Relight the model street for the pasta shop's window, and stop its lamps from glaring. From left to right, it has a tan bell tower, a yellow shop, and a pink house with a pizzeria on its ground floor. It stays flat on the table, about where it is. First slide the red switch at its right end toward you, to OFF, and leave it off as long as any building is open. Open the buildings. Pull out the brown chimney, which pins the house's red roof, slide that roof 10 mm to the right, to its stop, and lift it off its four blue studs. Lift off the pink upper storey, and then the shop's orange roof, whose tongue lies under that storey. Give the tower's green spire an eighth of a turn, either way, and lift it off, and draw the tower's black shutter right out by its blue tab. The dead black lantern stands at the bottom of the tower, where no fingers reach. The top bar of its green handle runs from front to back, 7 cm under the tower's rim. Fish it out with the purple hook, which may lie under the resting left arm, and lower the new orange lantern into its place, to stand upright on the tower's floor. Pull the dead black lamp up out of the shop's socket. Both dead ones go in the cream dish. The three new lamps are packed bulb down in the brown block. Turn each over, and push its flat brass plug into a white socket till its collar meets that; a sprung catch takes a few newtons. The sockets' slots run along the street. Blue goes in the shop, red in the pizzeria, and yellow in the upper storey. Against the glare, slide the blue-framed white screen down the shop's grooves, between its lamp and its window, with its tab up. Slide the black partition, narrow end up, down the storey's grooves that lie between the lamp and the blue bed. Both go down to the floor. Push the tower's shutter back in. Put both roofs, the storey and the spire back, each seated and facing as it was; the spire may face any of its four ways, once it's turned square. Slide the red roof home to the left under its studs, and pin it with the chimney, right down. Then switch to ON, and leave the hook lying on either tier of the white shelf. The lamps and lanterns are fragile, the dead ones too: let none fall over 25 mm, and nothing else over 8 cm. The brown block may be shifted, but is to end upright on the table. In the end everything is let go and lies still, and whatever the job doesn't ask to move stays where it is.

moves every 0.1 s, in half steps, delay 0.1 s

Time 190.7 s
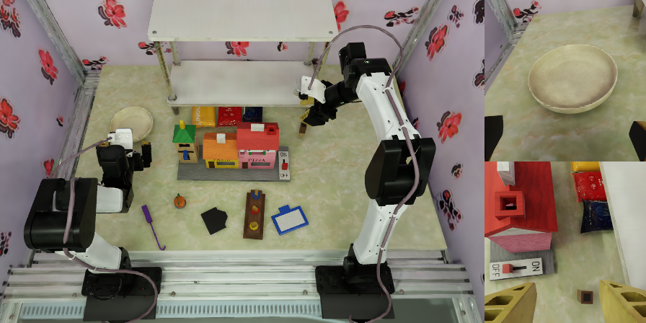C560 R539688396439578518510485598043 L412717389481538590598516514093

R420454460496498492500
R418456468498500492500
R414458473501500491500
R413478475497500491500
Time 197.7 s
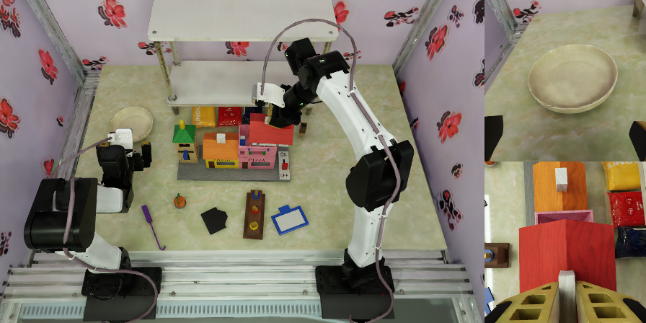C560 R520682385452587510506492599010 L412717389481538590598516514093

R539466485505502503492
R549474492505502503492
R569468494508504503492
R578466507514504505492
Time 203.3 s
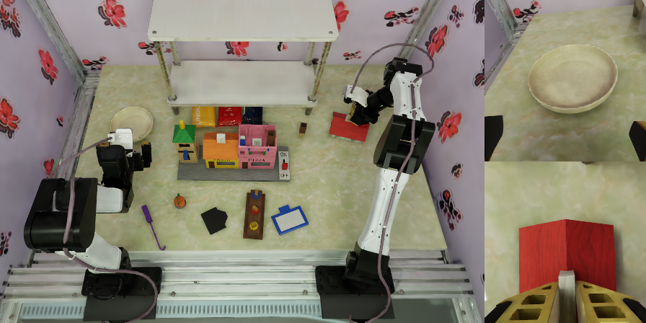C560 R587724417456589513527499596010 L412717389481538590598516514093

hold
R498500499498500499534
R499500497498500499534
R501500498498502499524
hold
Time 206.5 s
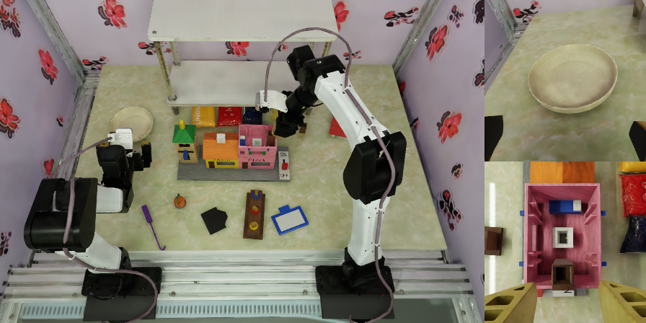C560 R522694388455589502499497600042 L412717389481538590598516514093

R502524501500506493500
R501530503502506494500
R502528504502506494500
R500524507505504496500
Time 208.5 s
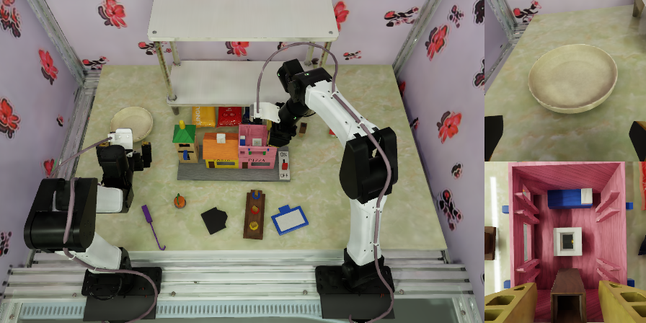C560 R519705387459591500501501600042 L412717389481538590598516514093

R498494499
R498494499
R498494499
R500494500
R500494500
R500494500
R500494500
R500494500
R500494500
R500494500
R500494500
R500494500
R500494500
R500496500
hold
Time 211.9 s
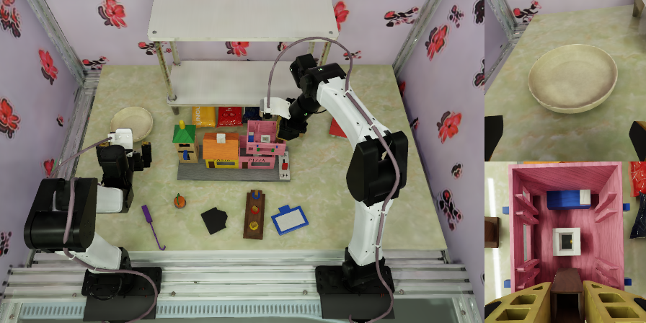C560 R528698387458591504505498600020 L412717389481538590598516514093

R586472474504506501490
R584482472503504499490
R582484479504506501490
R583484477506506502490
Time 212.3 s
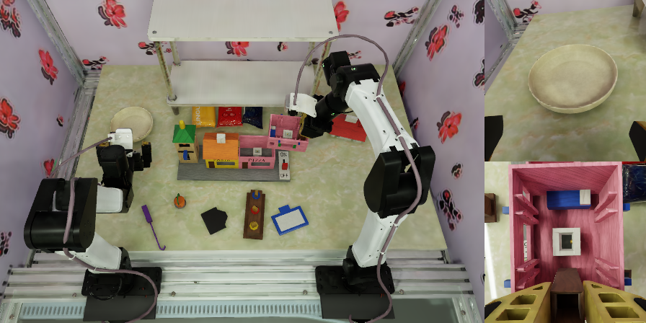C560 R543693385459590511512493599020 L412717389481538590598516514093

R583482477506506502490
R579482476505504503490
R575502476502504504490
R571522471498504506490
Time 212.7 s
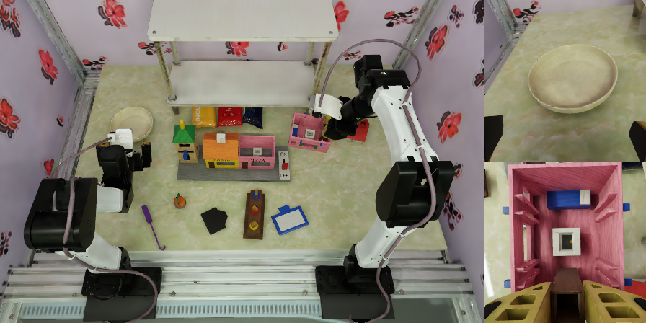C560 R558690382461590518519488597020 L412717389481538590598516514093

R563534471497502505490
R551546479497502505490
R539556485497500505490
R531564487497500505490
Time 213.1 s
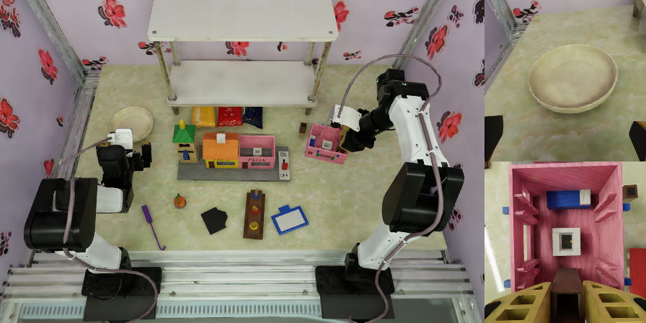C560 R569697376462591516525494597020 L412717389481538590598516514093

R529568493497500505490
R527568496497500505490
R524566500498500503490
R517550504
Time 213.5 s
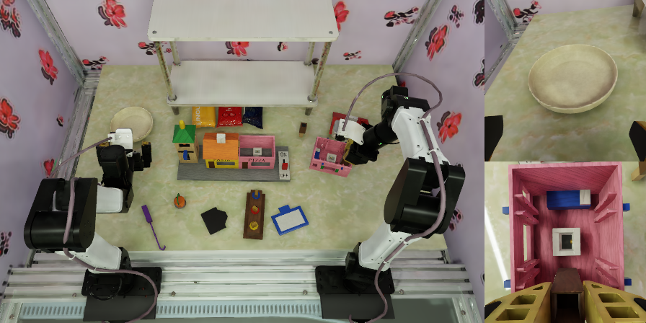C560 R574708373462592513527498596020 L412717389481538590598516514093

R512550508
R508548510
R507554507495498504490
R505550506494498505490
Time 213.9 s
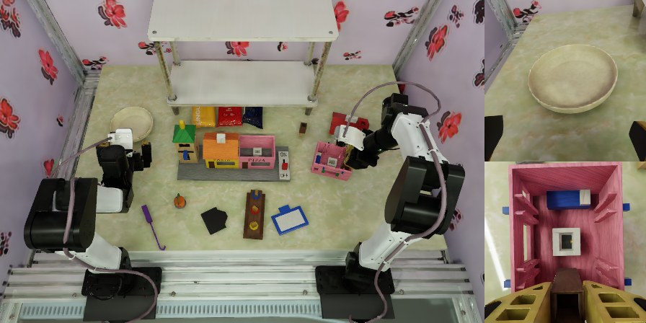C560 R575713372462592514527496596020 L412717389481538590598516514093

R504546508495498504490
R504542505495498504490
R502540504495498504490
R502540504495498504490
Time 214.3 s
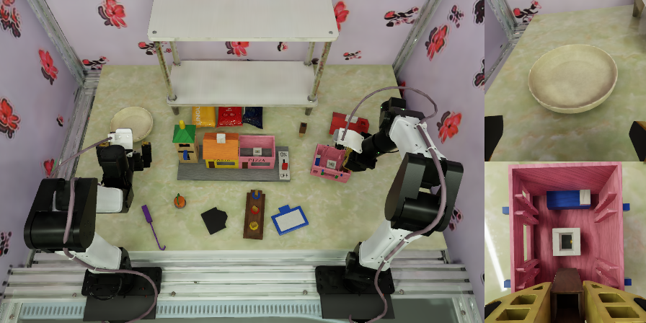C560 R575716373462592514527496596020 L412717389481538590598516514093

R502542501494498505490
R502540501494498505490
R502534501492500504490
R502528501494500505490
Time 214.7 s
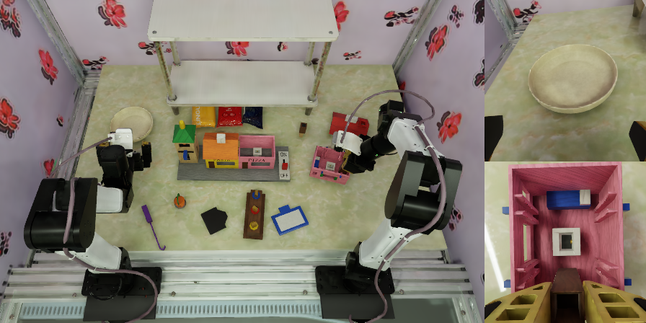C560 R575719373462592514527496596020 L412717389481538590598516514093

R502524501494500505490
R502524501492500504490
R501524498492500504490
R501522498492500504490
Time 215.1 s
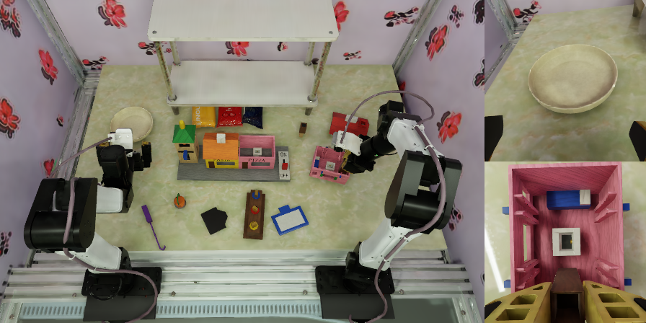C560 R575720373462592514527496596020 L412717389481538590598516514093

R501518498495500504490
R500508500
hold
hold
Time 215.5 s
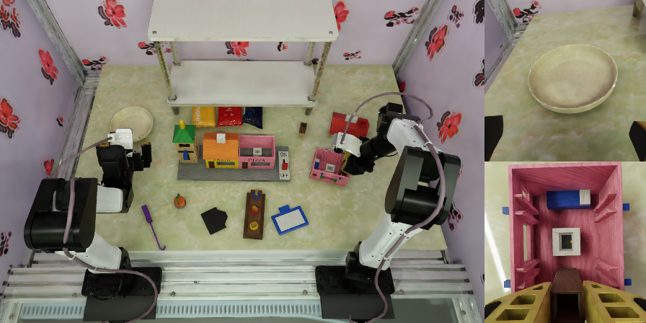C560 R576723373461592512527499596020 L412717389481538590598516514093

hold
hold
hold
hold
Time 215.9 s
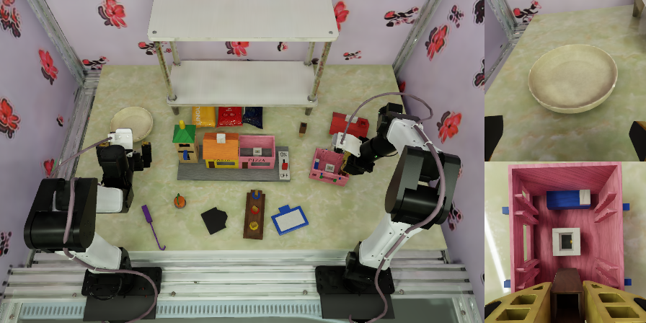C560 R576723373461591512527499596020 L412717389481538590598516514093

R500500500499500502524 L521480495489502498460
R500500500499500502524 L542460488480502494460
R500500500498500499520 L544452489480502494470
R505474496 L555434484472500491491
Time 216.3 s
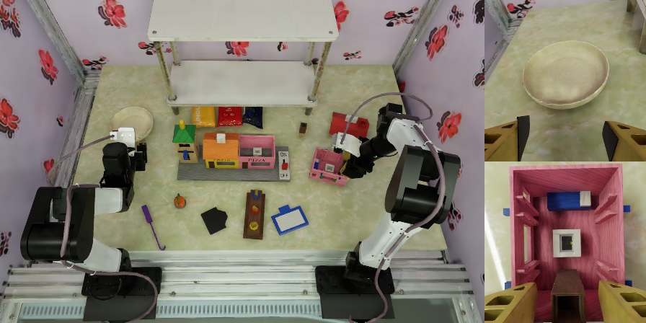C560 R575723373460591512527499596042 L416713388483541590598515511052

R509446494 L559450470455498491495
R507412493502498504500 L572448457443498491500
R503384488505496511500 L575440447439498490500
R486376478511492522518 L567448437435496492500
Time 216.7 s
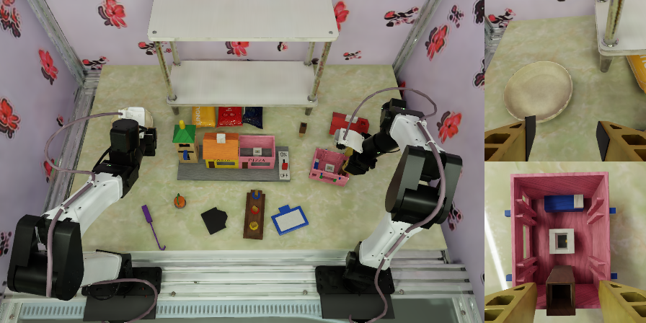C560 R577718375459590513527499596042 L429697389491551585599511505046

R467374470515488532518 L563458429431494494500
R446382466519486540510 L562468433428494495500
R435388468522484542500 L563480439427496497500
R416408467521484541500 L554508457431496499500
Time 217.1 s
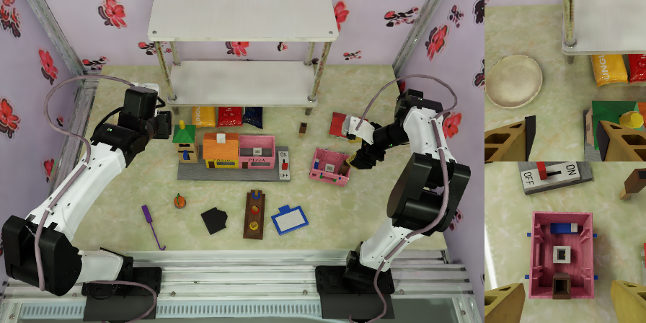C560 R574703374446583518523494597060 L443681387497569572600504500046

R405422469523486537500 L551524472436498498500
R407442470519488532500 L543534479443498498500
R399462470516488530500 L539536485451500498500
R403470480517492528500 L537530489457502495500
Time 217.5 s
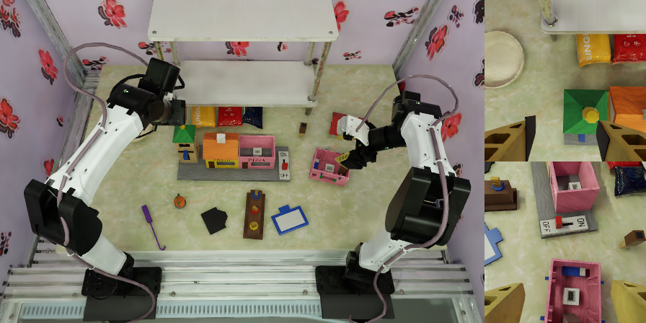C560 R564695371433572521518489598060 L452680388498583556600503500046

R402474484517496528500 L535524495462502496500
R402472487520498528500 L525520488471502497500
R404468493521498529500 L512518479478500500500
R407468495521498529500 L504516469482500502500
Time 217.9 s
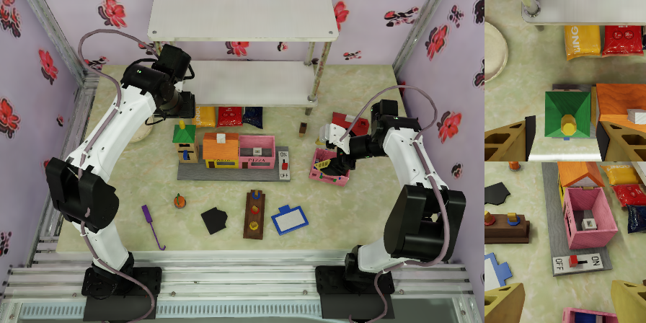C560 R549695366424561520514485598060 L457682392501589545600500499046

R407468498521500529500 L504510473484500502500
R406466499521500529500 L504508476487500501500
R408462500523500530500 L505508479490500500500
R407460505524500533500 L504510483490500500500
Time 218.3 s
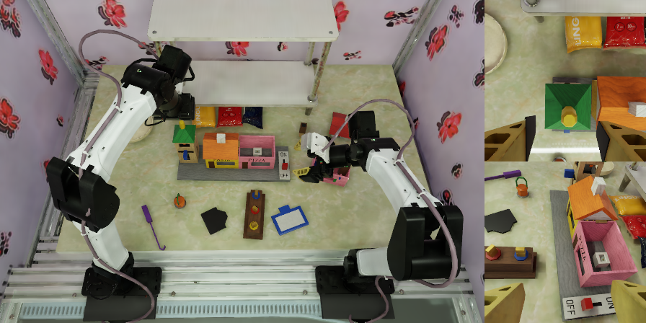C560 R532696362416550520512481597060 L457683390500591541600500499046

R409460506525500534500 L501508488493500500500
R415458508526500532500 L499506494
R441452513524502526500
R454456517527504528500
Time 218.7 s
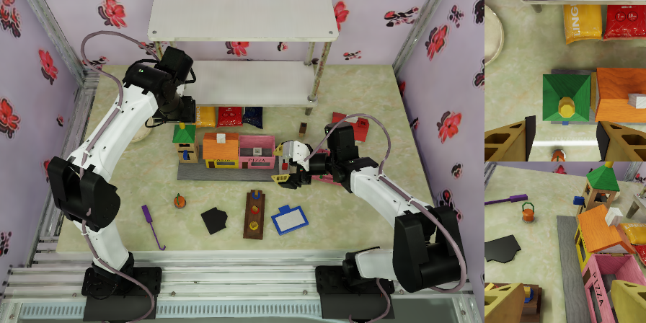C560 R519697359409538518511478597060 L458684388501593537600500499046

R462470517527504528500
R461488507523502527500
R463488509520500523500
R474472514521502519500
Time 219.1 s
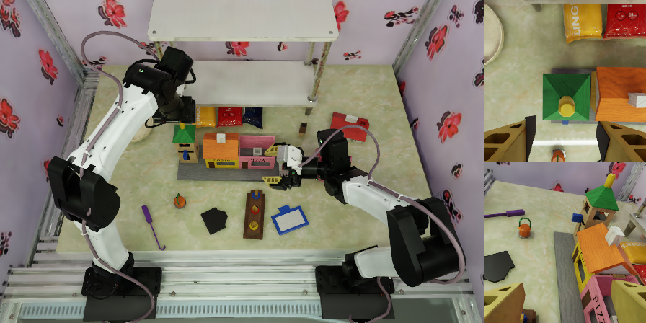C560 R514699359406527520513474596060 L458684388501593537600500499046

R478466514523502520500
R482472509519502518500
R481486504515500517500
R482486502515500517500
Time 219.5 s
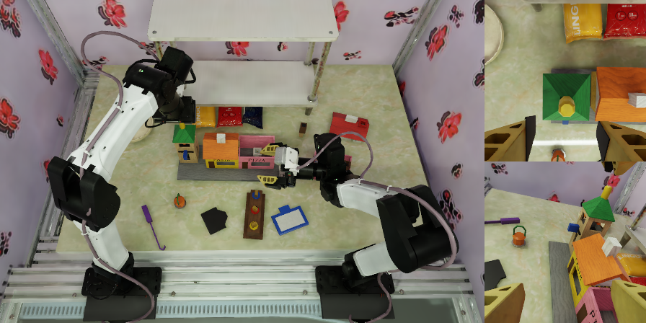C560 R511699360404520521514469594060 L458684388501593537600500499046

R482482502516500518500
R483478500518500517500
R486474500514500515500
R490470500514500512500
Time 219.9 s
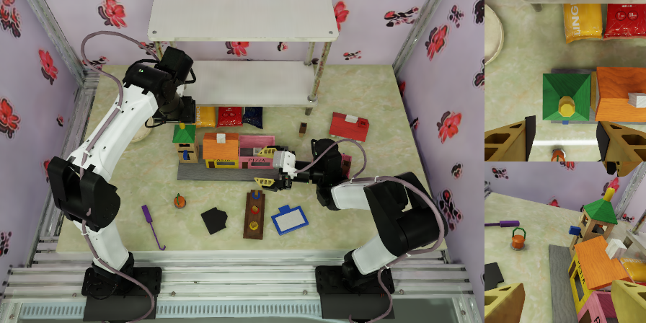C560 R509701360403515520515468593060 L458684388501593537600500499046

R493472500510502510500
R496478499507502507500
R496482499504502505500
R496484499504502505500
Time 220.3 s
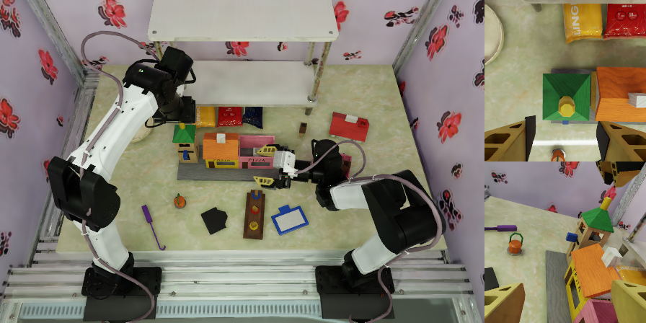C560 R509699360403512520515465592060 L458684388501593537600500499046

R496486499
R497490501
R499492504
R501496506
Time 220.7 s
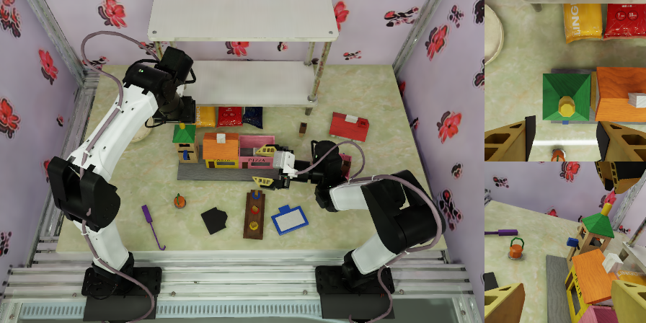C560 R508698360402509519515464592060 L458684388501593537600500499046

R501498506
R502498504
hold
hold
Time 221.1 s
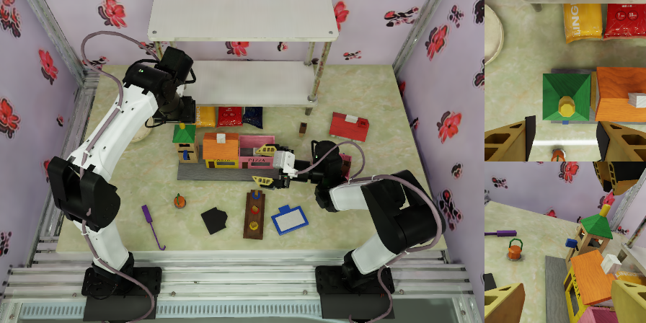C560 R508698360402509520516464592060 L458684388501593537600500499046

hold
hold
L499514509
L500526514
L498528513
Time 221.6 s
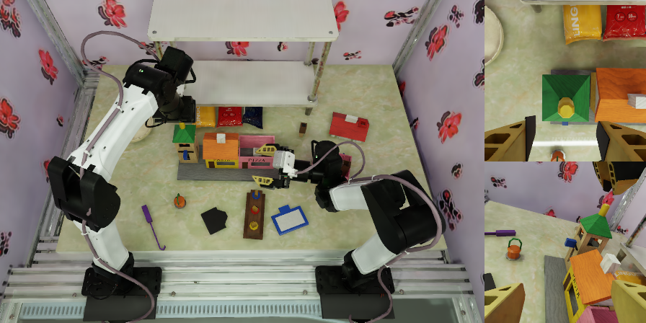C560 R508698360403509520516464592060 L458684388501592538600499499046

L497536508
L497536505
L495534504
L495526504
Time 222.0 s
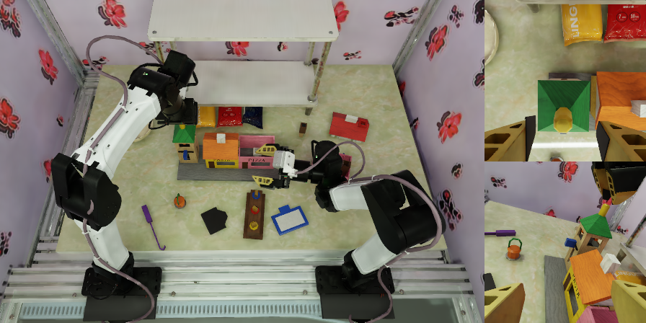C560 R508698360403509520516464592060 L458689390501593538600499499046

L495522504
L495520504502502501500
L493524503
L493524500
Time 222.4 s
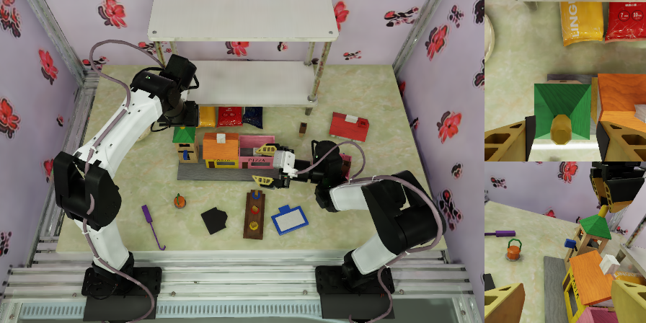C560 R508697360403509521516463592060 L459692390501593538600499499046

L493516500
L493508500
L493502500
L491502499
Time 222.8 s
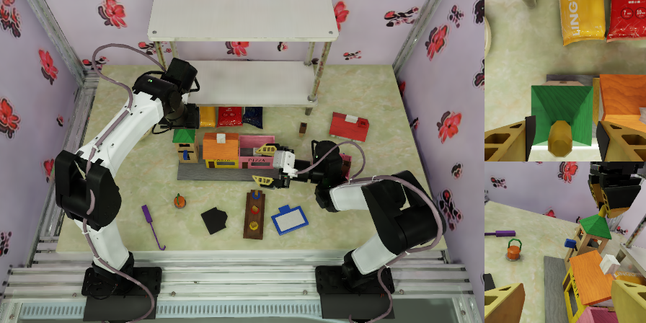C560 R508697360403509521516464592060 L459694391501593538600499499046

L491502496
L491502496
L491502496
L494498498
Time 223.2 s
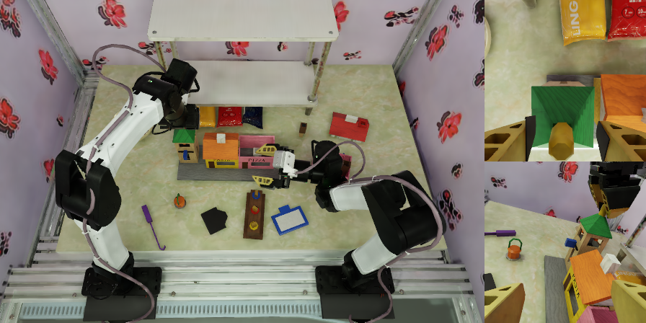C560 R508698360403509520516464592060 L458695391501593538600500499046

L497494498
L499492497
L499492497
L499492497
L500492500
L500490500
L500490500
L500492500
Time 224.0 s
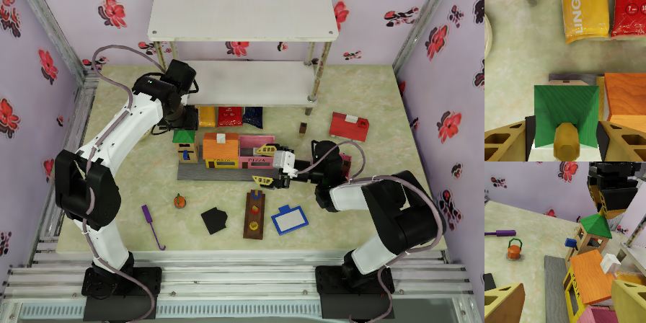C560 R508698360403509520516464592060 L458696390500593537600500498046

L500494500
hold
hold
hold
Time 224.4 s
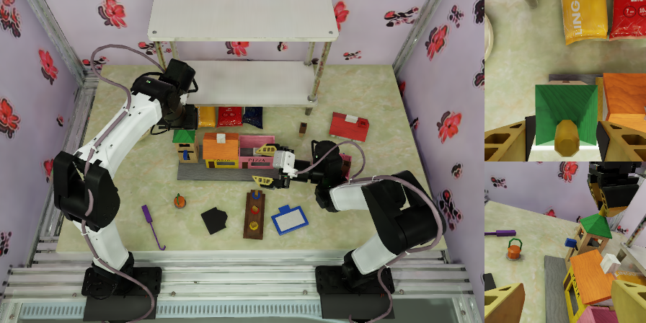C560 R508698360403509520516464592060 L458695390501593538600500498046

L500500500500500500460
L500500500500500500460
L500500500500500500476
L500500500499498502487
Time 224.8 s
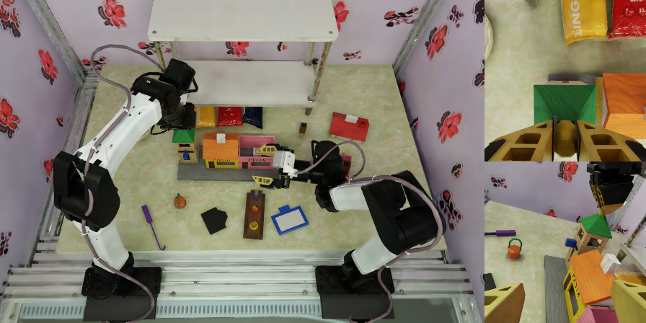C560 R508698360403509520516464592060 L458695390501593538600500498015

L500500500499498502487
L500500500499500502487
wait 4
L500500500500510500490
L500500500500522500490
L500502500502534501490
L502502501500542500490
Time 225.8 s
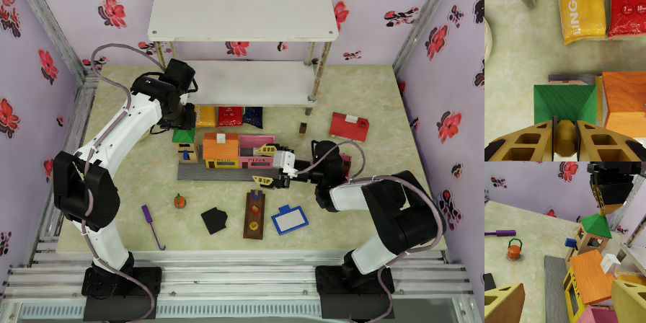C560 R508698360403509520516464592060 L458694390502593538600500494015

L501502498500548500490
L502504497503550499490
L502504497503552499490
L502504497503552499490
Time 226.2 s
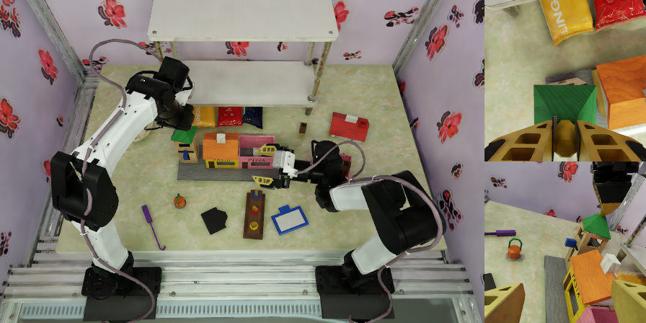C560 R508698360403509520516464592060 L458694390510593536596500474015

L502504497503552499490
L501504496500552500490
L502504494500552500490
L501506496500552500490
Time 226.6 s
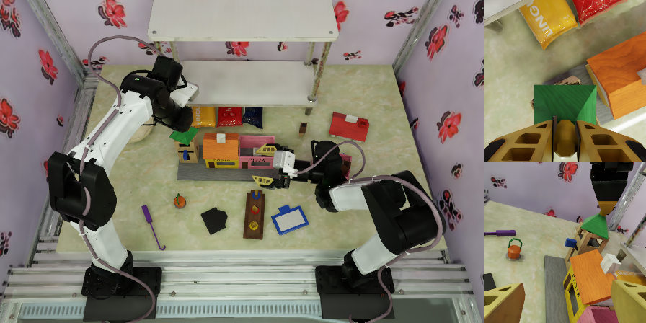C560 R508698360403509520516464592060 L459694390517593533588500452015

L501506496500550500490
L499506497500550500490
L498506499498536499490
L498506499497524501490
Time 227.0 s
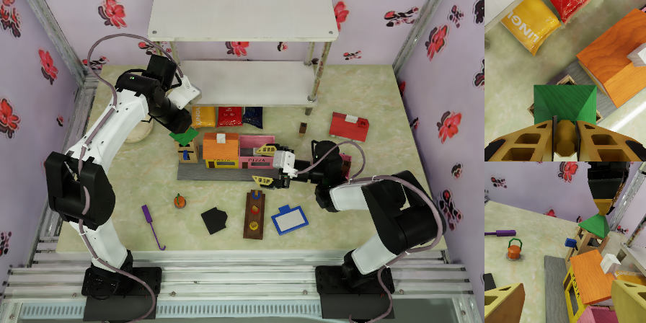C560 R508698360403509520516464592060 L459694390524592530575501434015

L498508499496514499490
L498514499494508501490
L498514499494506498490
L498516499494504498490
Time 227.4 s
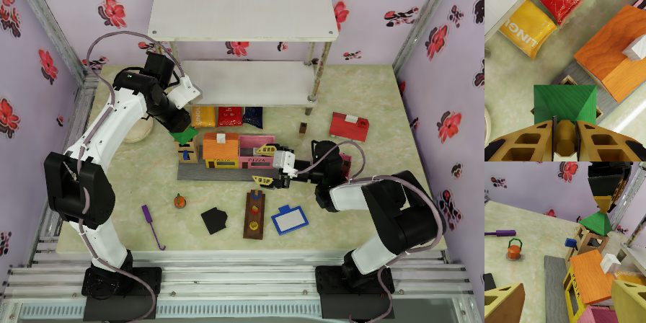C560 R508698360403509520516464592060 L459693390526592529570503429015

L498514499494502498490
L498512499494500498490
L499510497
L499508497
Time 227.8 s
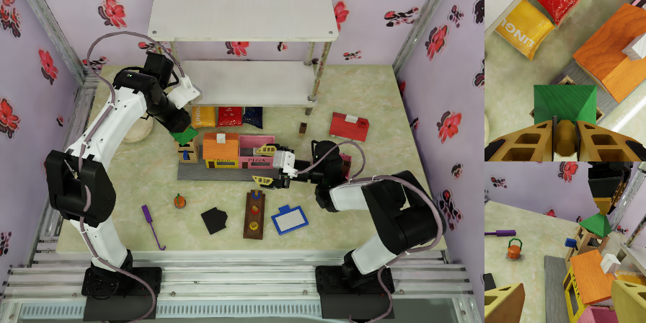C560 R508698360403509520516464592060 L459694390527592527570501428015

L498508496
L499506497
L498506496
L499504497
L498502499
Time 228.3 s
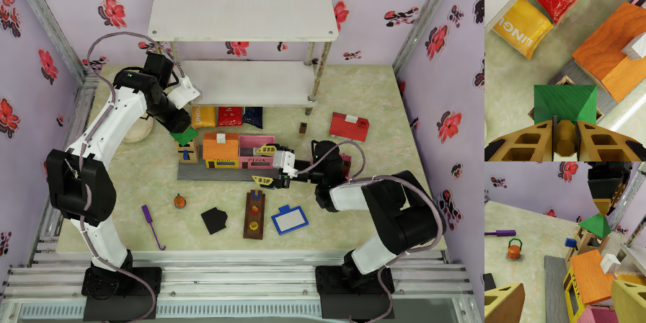C560 R508698360403509520516464592060 L459695390528592527569500428015

hold
L498484499
L498466499
L480434494501496503490
L462406489502494501490
L439410480504490501490
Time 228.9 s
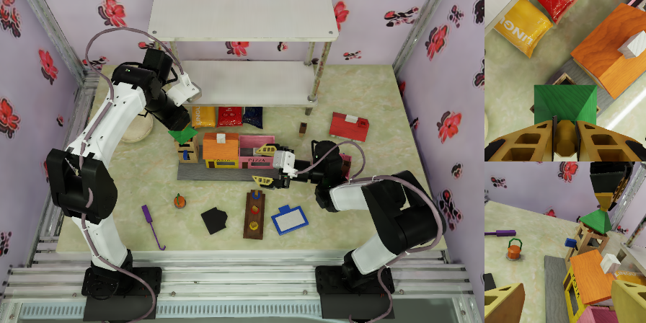C560 R508698360403509520516464592060 L458690390527593525570499429015

L425430471502486501490
L423448457499486502490
L451448462504494501490
L451458465511494498490
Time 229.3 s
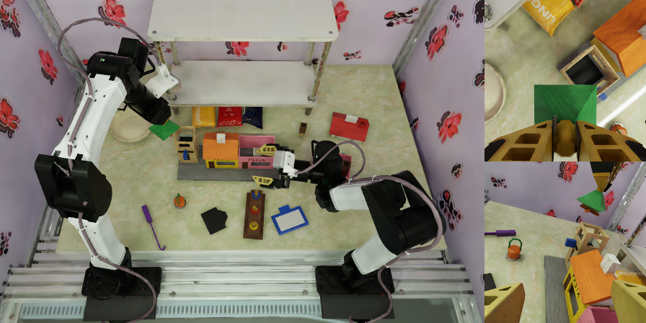C560 R508698360403509520516464592060 L447685389523594524576497435015

L448476467514494497490
L434498465513490499490
L455494481516494498490
L465500495519496496490
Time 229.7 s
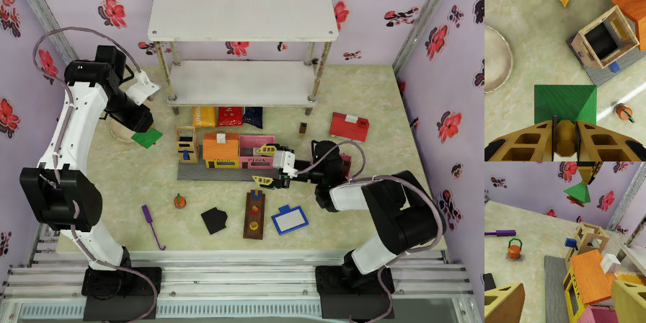C560 R508698360403509520516464592060 L434686381520595522582496443015

L463508501524496497490
L450520495521494497490
L463506501521496497490
L467504506524498497490
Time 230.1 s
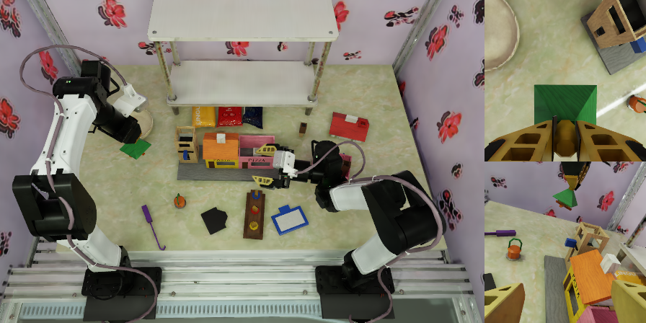C560 R508698360403509520516464592060 L425693378518596522585496448015

L464508507526498498490
L452520499524494497490
L465508505524496497490
L466508508526498498490
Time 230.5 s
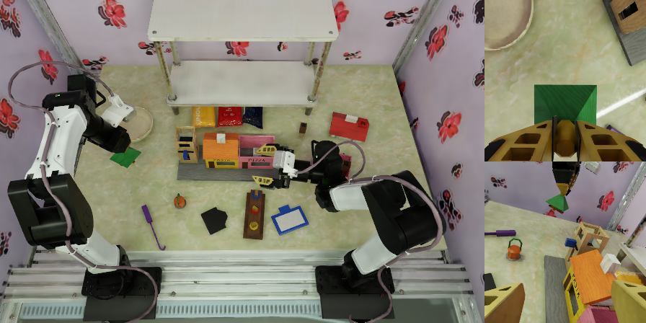C560 R508698360403509520516464592060 L417700375517596523589496454015

L463510509526498498490
L450520502524496500490
L463508509523498501490
L464510510523498501490
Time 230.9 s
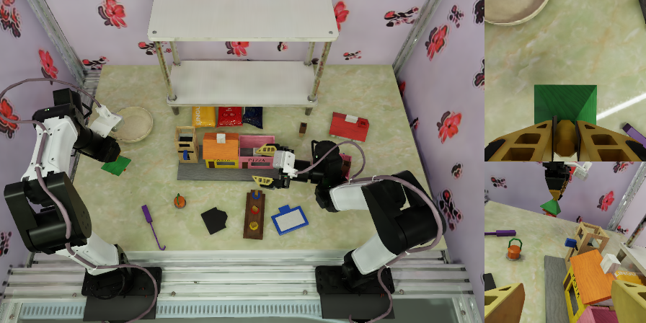C560 R508698360403509520516464592060 L408707372516596524591495460015

L462514510523498501490
L452524506522496500490
L463514509521498502490
L480516518522502503490
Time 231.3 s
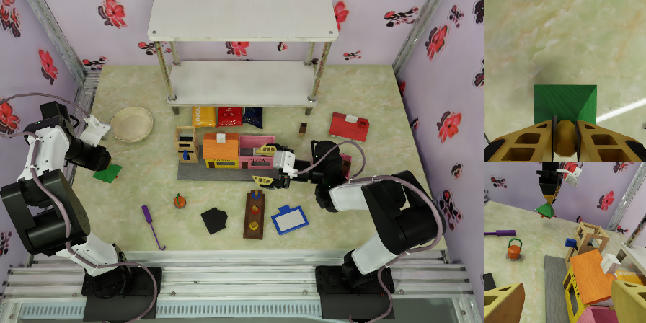C560 R508698360403509520516464592060 L400713369514595527594496465015

L493520522521506502490
L497524519517504500490
L495520521517504500490
L499518523516504501490
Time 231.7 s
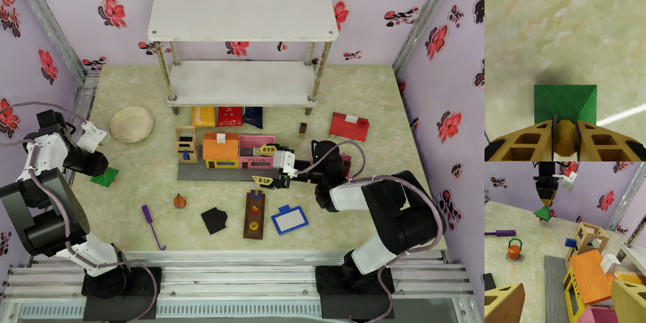C560 R508698360403509520516464592060 L397718368513595529594498466015

L504518522514506500490
L505514521513506499490
L505514521513504499490
L506514519513504499490
